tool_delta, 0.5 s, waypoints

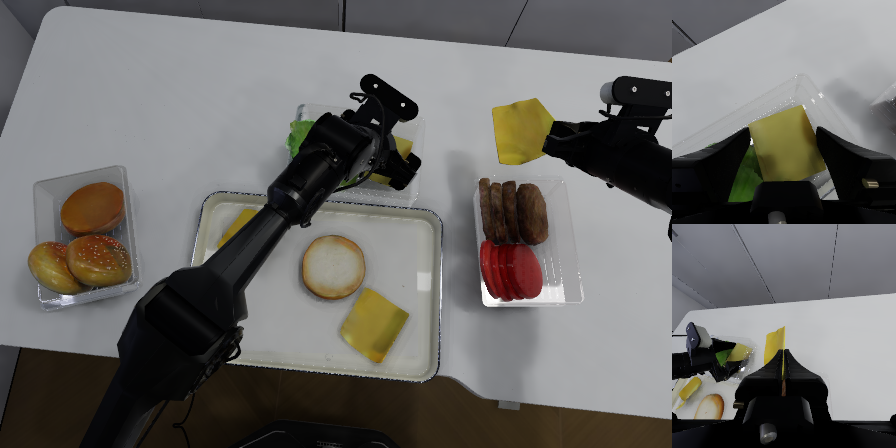R 293 574 325, -26 66 70, 95 29 8, 1. L 81 712 368, 33 85 42, 78 1 -63, 87. Camera 759, 1 95 33, 100 -1 0

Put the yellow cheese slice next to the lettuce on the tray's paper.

R500500500500500500499 L524504439500508500497
